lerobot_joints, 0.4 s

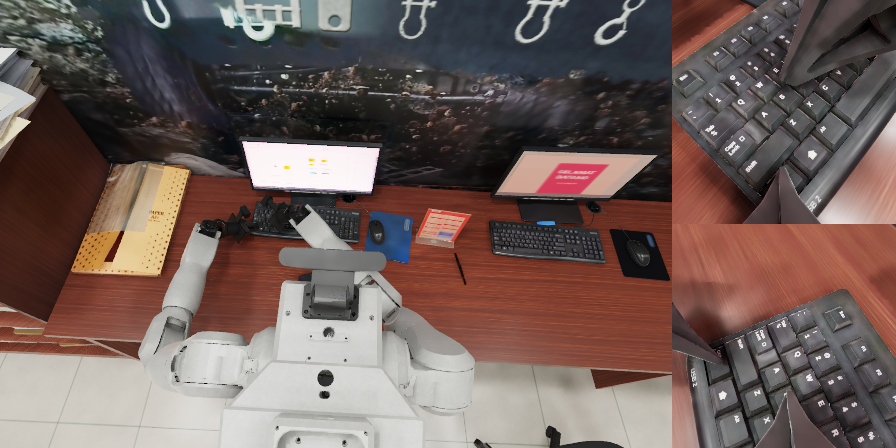R joints -33 5 47 57 -2 -33 28, 648 264 46, 32 67 -67, 90 -44 -2, 0. L joints 6 38 -10 -79 8 16 52, 612 328 30, 48 -61 -63, -79 -61 0, 0. Camera -116 -2 1331, 50 0 -86, 3 -100 2
{"right_j1.pos": -33.3, "right_j2.pos": 4.6, "right_j3.pos": 46.7, "right_j4.pos": 57.1, "right_j5.pos": -2.4, "right_j6.pos": -33.0, "right_j7.pos": 28.3, "right_grip.pos": 0, "left_j1.pos": 6.4, "left_j2.pos": 37.9, "left_j3.pos": -10.4, "left_j4.pos": -78.6, "left_j5.pos": 8.1, "left_j6.pos": 16.2, "left_j7.pos": 52.1, "left_grip.pos": 0}

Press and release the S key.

{"right_j1.pos": -33.2, "right_j2.pos": 4.9, "right_j3.pos": 46.8, "right_j4.pos": 56.2, "right_j5.pos": -2.2, "right_j6.pos": -32.4, "right_j7.pos": 27.7, "right_grip.pos": 0, "left_j1.pos": 6.4, "left_j2.pos": 37.9, "left_j3.pos": -10.4, "left_j4.pos": -78.7, "left_j5.pos": 7.9, "left_j6.pos": 16.6, "left_j7.pos": 52.0, "left_grip.pos": 0}
